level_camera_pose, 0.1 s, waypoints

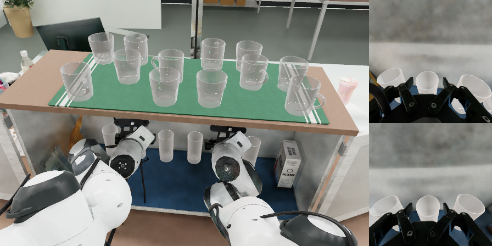R 171 761 877, 11 46 88, 99 0 -12, 88. L -169 758 913, 0 42 91, 100 -1 1, 87. Camera 903, 1 61 79, 100 -2 0
R543690469511546588599500488088 L458690478500542591600499501087

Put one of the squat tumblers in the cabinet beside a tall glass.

R542685464511546588599499488088 L458684472499542591600500501088
